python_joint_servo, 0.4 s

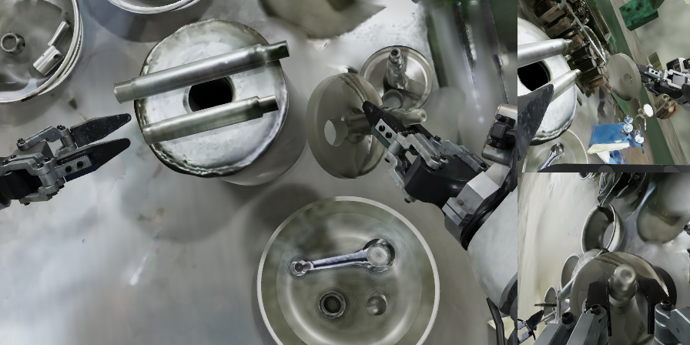R joints -56 14 -25 114 115 6 -3, 408 -179 295, 66 56 -50, -4 -64 -76, 21. L joints 28 -26 56 -100 -106 -2 30, 393 45 322, 40 -89 -21, -37 -36 86, 101. Camera 300 -194 880, 9 21 -97, 2 -98 -21
right.servo_j([-0.983, 0.238, -0.438, 1.992, 2.003, 0.106, -0.058])
right.gripper.move(0.021)
left.servo_j([0.481, -0.459, 0.972, -1.740, -1.855, -0.030, 0.532])
left.gripper.move(0.101)

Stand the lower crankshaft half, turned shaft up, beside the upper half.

right.servo_j([-1.018, 0.304, -0.434, 1.995, 1.770, 0.136, 0.245])
right.gripper.move(0.000)
left.servo_j([0.387, -0.469, 0.941, -1.726, -1.619, 0.119, 0.464])
left.gripper.move(0.051)
